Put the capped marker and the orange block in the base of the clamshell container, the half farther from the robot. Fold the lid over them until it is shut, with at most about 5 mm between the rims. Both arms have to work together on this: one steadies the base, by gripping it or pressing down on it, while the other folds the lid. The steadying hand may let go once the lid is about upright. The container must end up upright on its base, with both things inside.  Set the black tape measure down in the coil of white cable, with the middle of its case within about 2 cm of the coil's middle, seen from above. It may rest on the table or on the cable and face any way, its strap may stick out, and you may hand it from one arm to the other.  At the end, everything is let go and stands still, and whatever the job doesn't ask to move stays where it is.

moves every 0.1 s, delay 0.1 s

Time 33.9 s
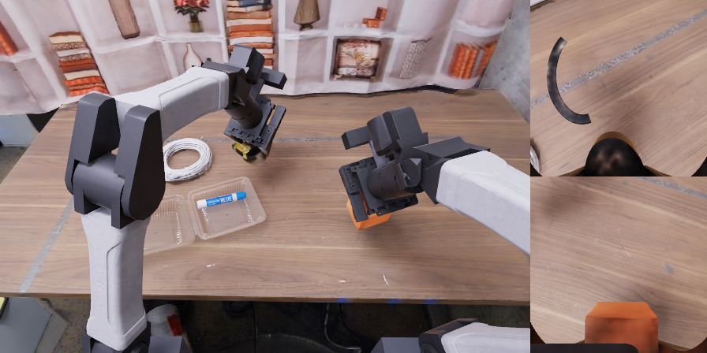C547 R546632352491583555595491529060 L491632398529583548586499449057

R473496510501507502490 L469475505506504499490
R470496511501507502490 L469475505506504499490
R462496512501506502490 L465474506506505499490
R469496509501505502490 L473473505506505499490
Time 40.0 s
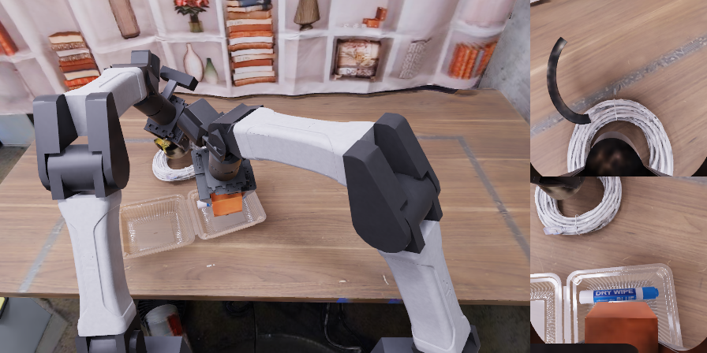C547 R476643365483589543596505528060 L442645413523586545587502450057

R504531496495499494490 L502529498495501499490
R505527497495499494490 L501525499496501499490
R505526497495499495490 L500524498496501499490
R504516498497497497514 L499520498496501500490
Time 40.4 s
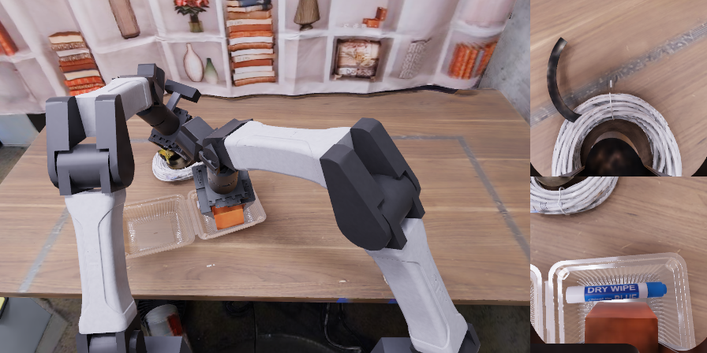C547 R477652365488591539596501528060 L442653413524588540587499450057

R503509498499494498515 L500515498497501500490
R504510497498494498513 L501506499
R503511497498495498500 L501502500
R504517496497496498500 L500503500500501500514
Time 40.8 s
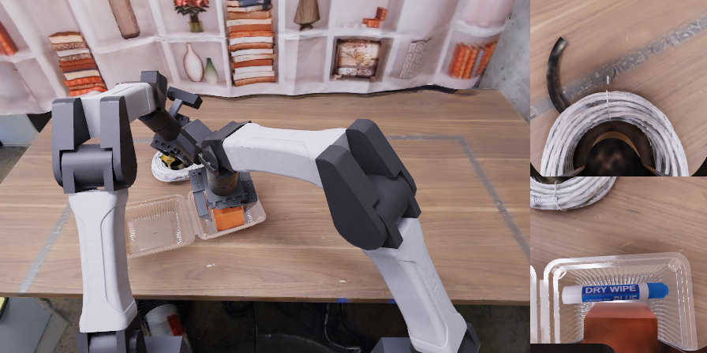C547 R477652365488592538595500530074 L442656412524589538587497450057

R505523495496497497500 L500502500500501500510
R505527495495497496500 L500502500500501500508
R506528494495497496500 L500503499
R505522495496497497500 L500489501503501501500
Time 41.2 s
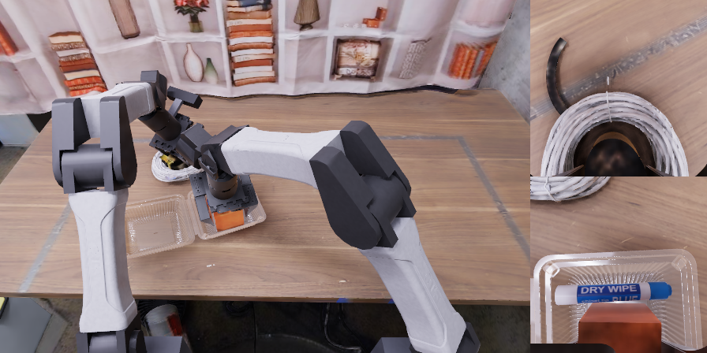C547 R478657364491593536595497531074 L442656412525589538587497450066

R503514496497498499500 L500475504506501501500
R503513496497498499500 L500460505509501501500
R503513496497498499500 L500446505513501501500
R503513496497498499500 L500435506515501501500
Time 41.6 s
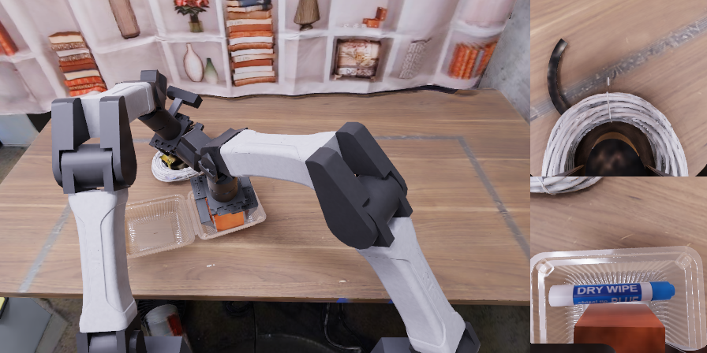C547 R478657364491593536595497531074 L442653413525588540587499450066

R503513496497498499500 L498430501517501501460
R503513496497498499500 L497435494516501501460
R503513496497498499500 L495443488514501501460
R503513496498498499500 L490463473509502500469
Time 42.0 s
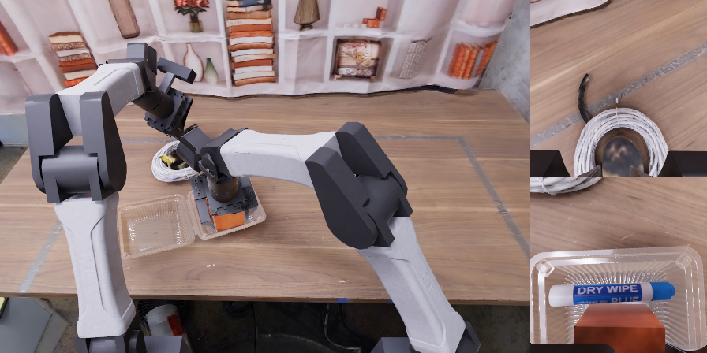C547 R478658364491593536595497532074 L442632414524580555586508450009

R503512496498498499500 L485479462504503498491
R504512496498499499500 L482491453501504497500
R504512496 L487494466501504498500
R504512495497499499500 L490495465501505498500
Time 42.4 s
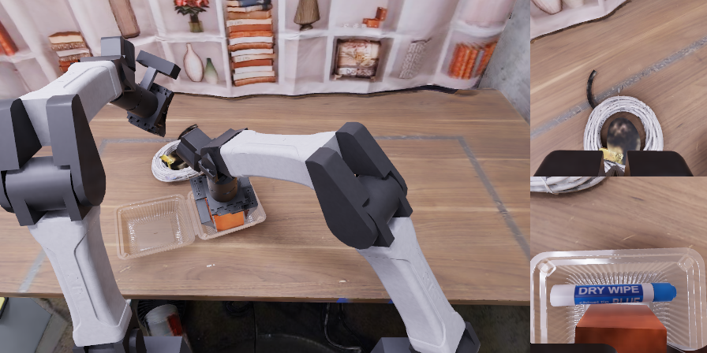C547 R478658364490593536595497532073 L435628404526578557587508451000

R504512495497499499500 L492494463502506498500
R504512495 L490496453501506497500
R503512495 L492495463502505498500
R503512495 L490495463502505498500
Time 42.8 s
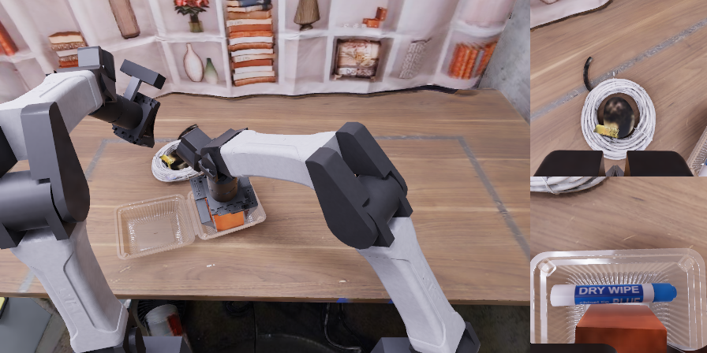C547 R478658364490593536594497533073 L431627394529576557585506448000

R503512495 L492498460501506497500
R503512495 L491501451500506496500
R503512495 L494500460500505497500
R503512495 L494501457499505497500
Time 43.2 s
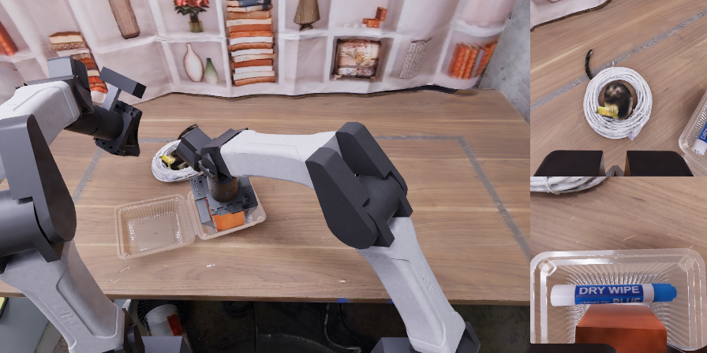C547 R478658364490593536594497533073 L425625385532574559584506447000

R503512494 L496502454498506497500
R503512495 L495505444497507496500
R503512495 L498505453496505496500
R503512495 L499505453496506496500
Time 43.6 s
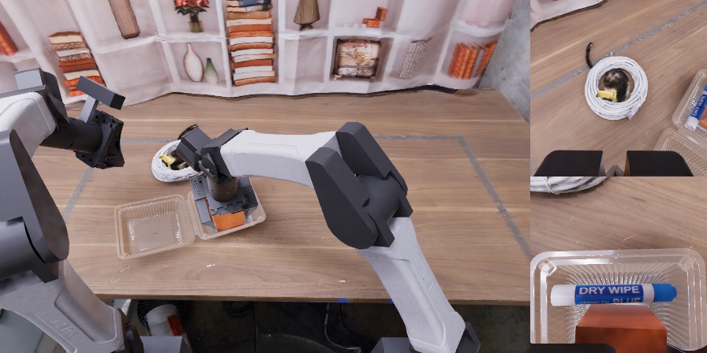C547 R478658364490593536594497533073 L420624375534572560584506445000

R503512494 L500506451496507495500
R503512495 L499507443496507494500
R503512495 L501507452496505495500
R503512495 L503509453497507495500
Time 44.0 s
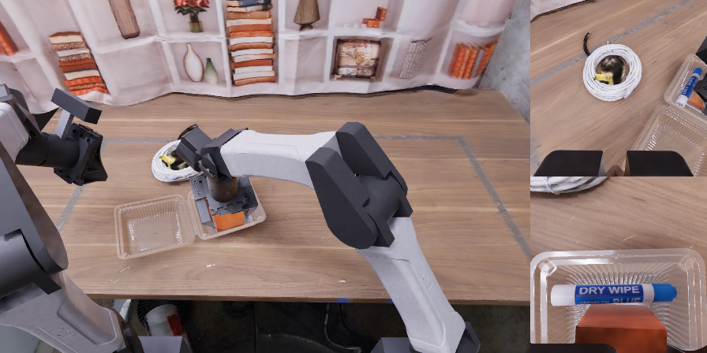C547 R478658364490593536594497533073 L414624364537571560583504444000

R503512494 L505513452497508494500
R503512495 L504516447497508493500
R503512495 L503526451499506492500
R503512495 L509534460501507492500
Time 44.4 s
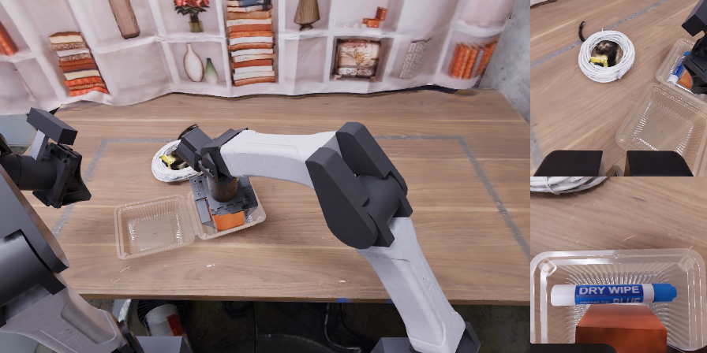C547 R478658364490593536594497533073 L409628353541570558581502441000

R503512494 L515529472502507493500
R503512495 L515529482502506494500
R503512495 L513529490503504495500
R503512495 L512532493502503495500
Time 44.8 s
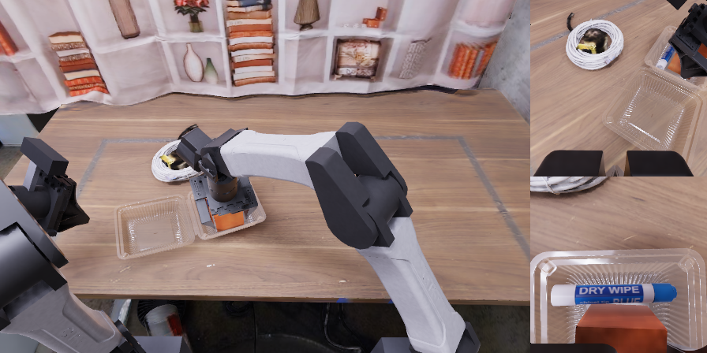C547 R478658364490593536594497533073 L411636348547567558578500438000

R503512495 L508530495502502496500
R503512495 L505524497502501497500
R503512495 L504521497503501498500
R503512494 L505519496502501498500
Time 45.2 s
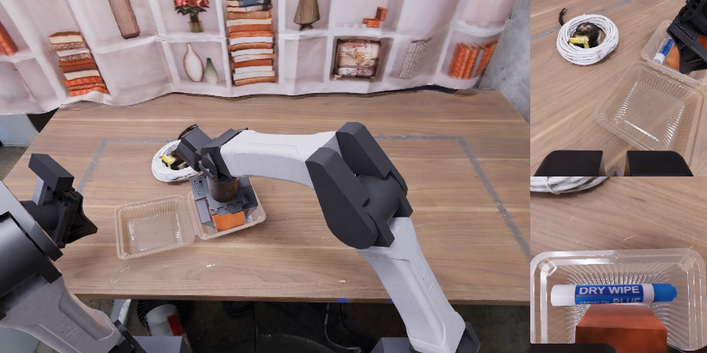C547 R478658364490593536594497533073 L412642347549564559578499437000

R503512494 L507519495501501497500
R503512495 L507518495501501497500
R503512495 L508518495
R503512495 L508518494
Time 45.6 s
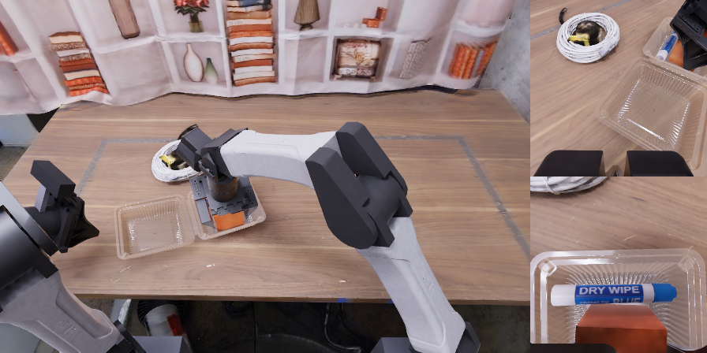C547 R478658364490593536594497533073 L411646348549563560577500437000

R503512495 L508515494
R503512495497500498500 L508512494
R503512495 L508510494
R503512495 L509509493499500497500
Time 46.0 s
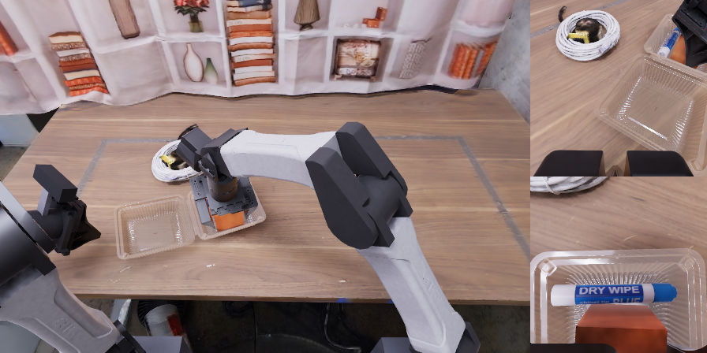C547 R478658364490593536594497533073 L411647348549563561577501437000

R504512495 L509510492499500496500
R504512495 L510510492499500496500
R504512496 L510509492498500496500
R504512496 L510509492498500497500
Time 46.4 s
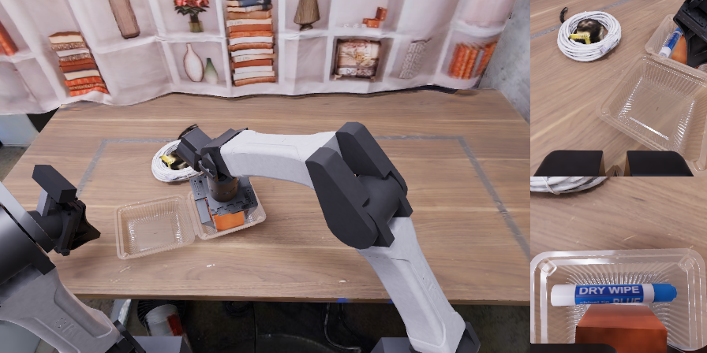C547 R478658364490593536594497533073 L411647348549562561577501437000

R504512495 L510509492498500497500
R504512495 L510509492498500497500
R504512495 L510509492498500497500
R504512496 L510508492498500497500
R504512495 L510508492498500497500
R504512495 L510508492498500497500
R504512495 L510508492498500497500
R504512496 L510508492498500497500
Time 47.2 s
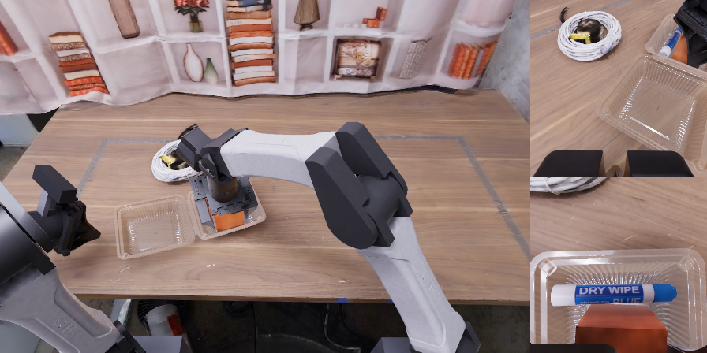C547 R478658364490593536594497533073 L411648348549562561577501437000

R504512496 L508506493498500497500
R504512495 L504502497
R504512495 L502500499
R504512495
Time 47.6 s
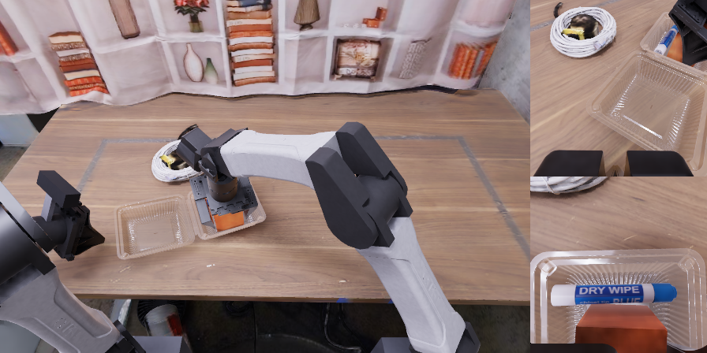C547 R478658364490593536594497533073 L413650346551562560577498437000

R504512496
R504512496
R504512495
R504512495
R504512495 L509501501
R504512496 L516503503
R504512495 L521503506
R504512495 L523500510
R504512495 L514487511502499502500
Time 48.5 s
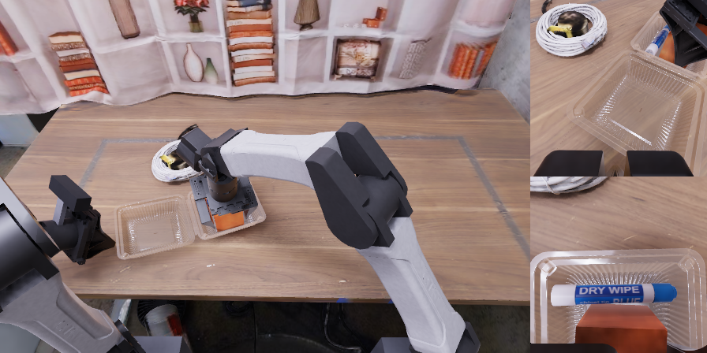C547 R478658364490593536594497533073 L421652346553562558576495435000

R504512496 L507477510502498502500
R504512495 L503468508501498502500
R504512495497500498500 L503462507
R504512495497500498500 L505458506500499500500
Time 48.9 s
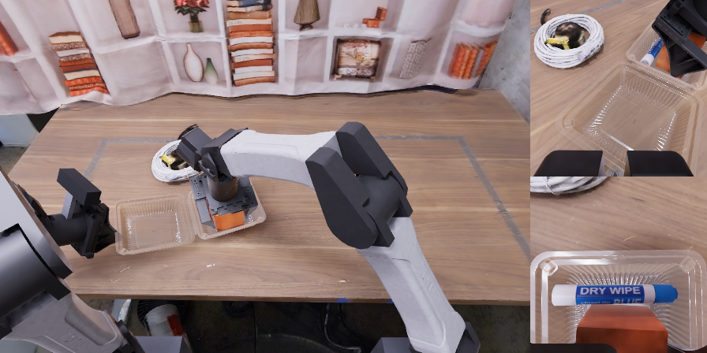C547 R478658364490593536594497533073 L422646348551561560577499436000

R505512495497500498500 L507457504
R505512495497500498500 L511458503499499498500
R504512495497500498500 L515459503499499497500
R504512495497500498500 L518460504500499496500
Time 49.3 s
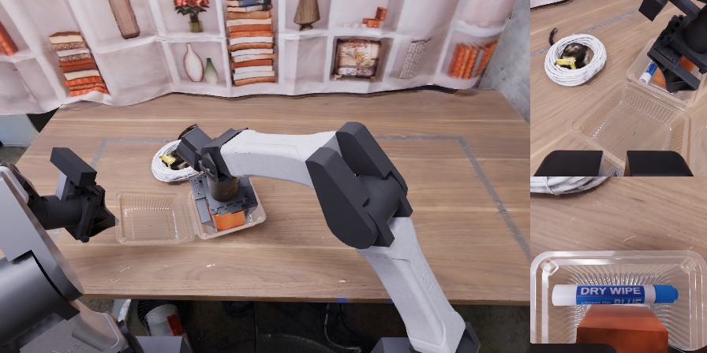C547 R478658364490593536594498533073 L424636350551560561577500436000

R505512495497500498500 L521461504500498496500
R505512495497500498500 L524462505500499496500
R504512495497500498500 L526463507500499496500
R504512495497500498500 L528466507500498496500
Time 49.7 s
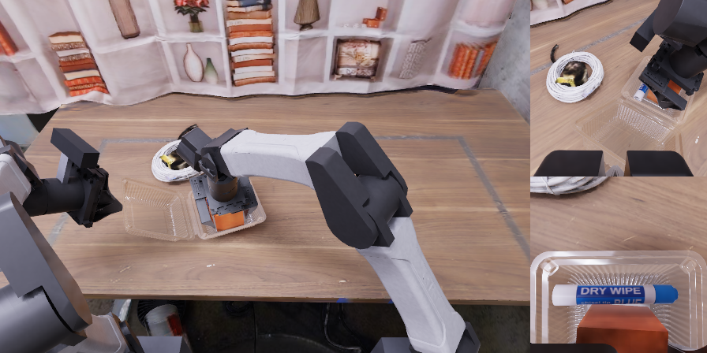C547 R478658364490593536594498533073 L430626352552558563576501435000

R504512495497500498500 L529469507499498496500
R505512495497500498500 L530473508499497496500
R505512495497500498500 L529477509498497496500
R505512495497500498500 L518485505497496497500
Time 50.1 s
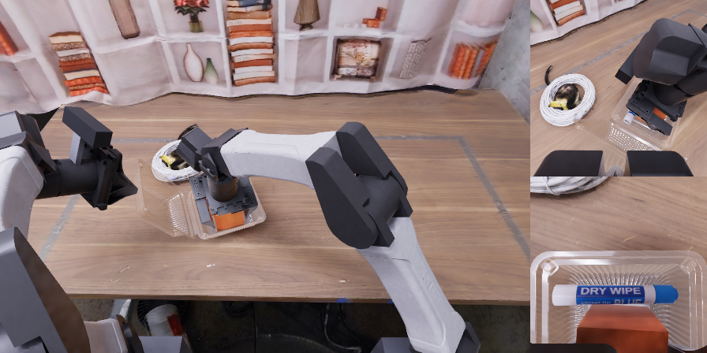C547 R478658364490593536594498533073 L440618356555554564575502434000

R504512495497500498500 L516490505496495498500
R504512495497500498500 L514492504495494499500
R504512495497500498500 L516492505496495500500
R505512495497500498500 L510495503496495500500
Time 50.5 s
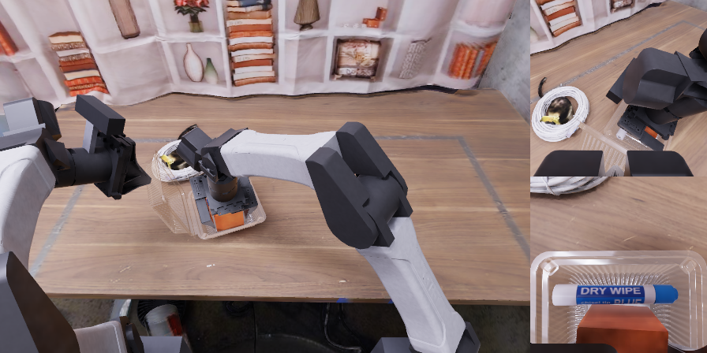C547 R478658364490593536594498533073 L446615358557552564574500433000

R505512495497500498500 L506497502496494500500
R505512495497500498500 L504498501496494501500
R504512495497500498500 L505498501497495501500
R504512495497500498500 L505498501497495502500
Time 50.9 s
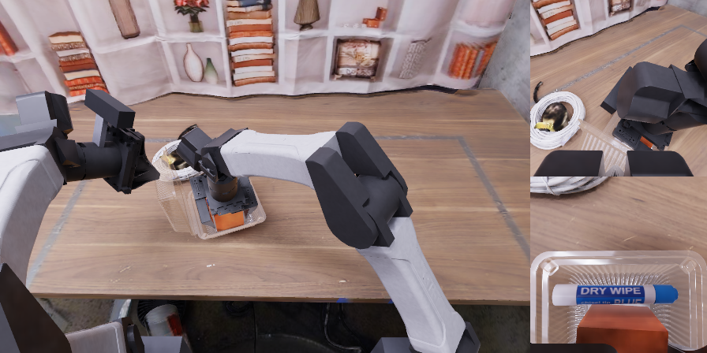C547 R478658364490593536594498533073 L449614359557552564575499434000

R504512495497500498500 L505498501497495501500
R505512495497500498500 L505498502498496501500
R505512495497500498500 L504498501498496501500
R504512495497500498500 L501499500498496502500
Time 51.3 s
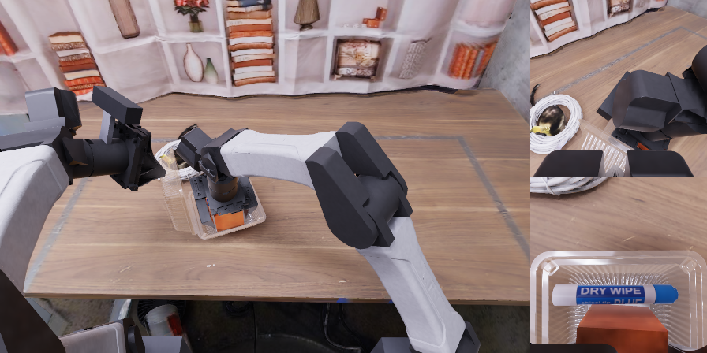C547 R478658364490593536594498533073 L451613360557552563575498434000

R504512495497500498500 L499499499498496502500
R504512495497500498500 L497500499498496502500
R505512495497500498500 L497499499498496502500
R505512495497500498500 L497500499498496502500
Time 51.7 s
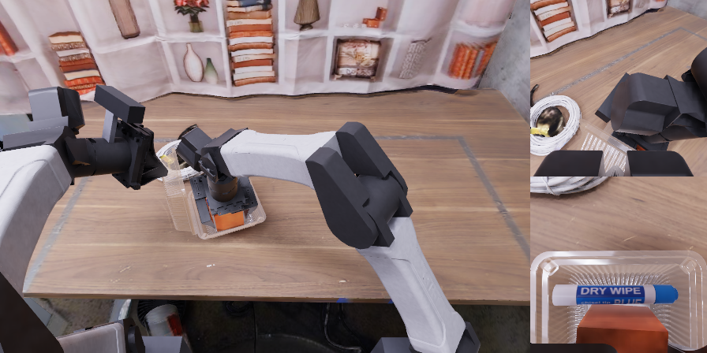C547 R478658364490593536594498533073 L452613360557552563575497434000

R504512495497500498500 L497499499498496502500
R504512495497500498500 L497499499498496502500
R504512495497500498500 L497500499499496502500
R505512495497500498500 L497500499499496502500
R505512495497500498500 L497500499499496502500
R504512495497500498500 L497500499499496502500
R504512495497500498500 L497500499499497503500
R504512495497500498500 L497500499499497503500
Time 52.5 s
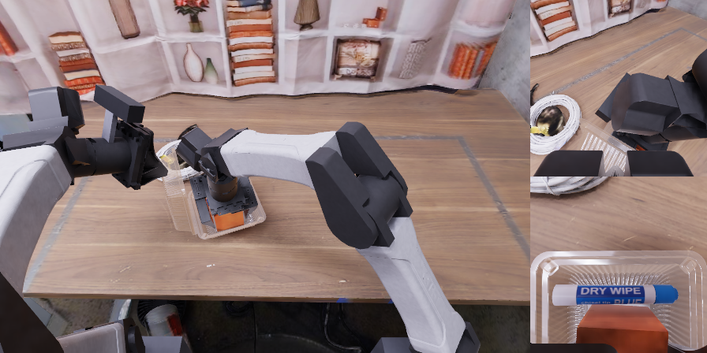C547 R478658364490593536594498533073 L452613360557552564576497435000

R505512495497500498500 L497500499499497503500
R505512495497500498500 L497500499499497503500
R504512495497500498500 L497500499499497503500
R504512495497500498500 L497500499499497503500
R504512495497500498500 L497500499499497502500
R505512495497500498500 L498499499499497501500
R505512495497500498500
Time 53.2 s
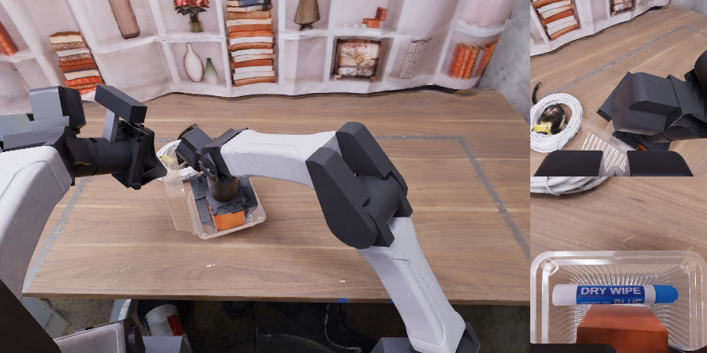C547 R478658364490593536594498533073 L451613360554554565577499436000

R504512495497500498500
R504512495497500498500 L501499499
R504512495497500498500 L501499499
R504512495497500498500 L501499499
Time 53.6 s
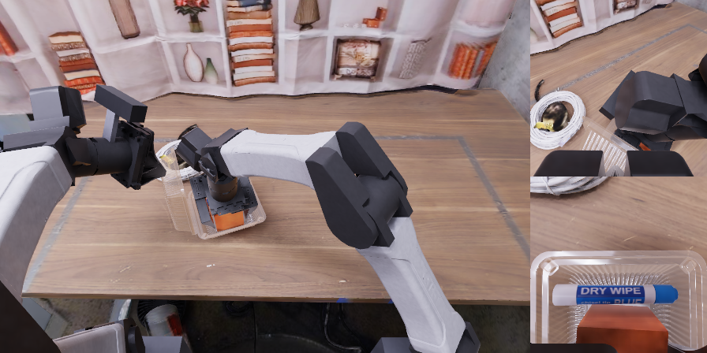C547 R478658364490593536594498533073 L451613360554554565578499437000

R505512495497500498500 L501498499
R503498496499500501500 L492498495
R501484498502500504500 L482497491
R499469499504500506500 L478498489
R497455501506500509500 L480498489500503500500
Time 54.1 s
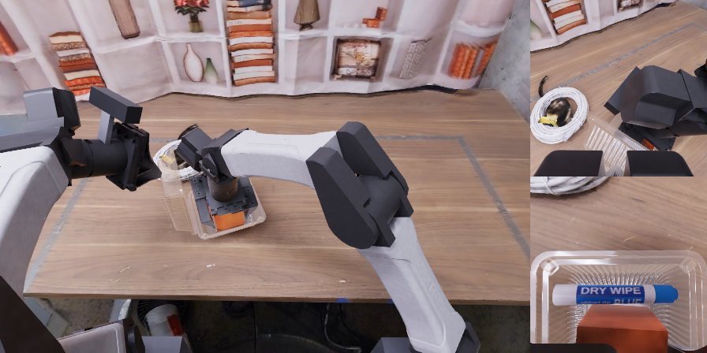C547 R478657364489592537594498533073 L445615358550556566581498441000

R496441502508500511500 L486497490501506499500
R495442503508500511500 L493495494502507499500
R497434502509500513500 L498502498501506499500
R500433501510500513500 L504509501501506499500
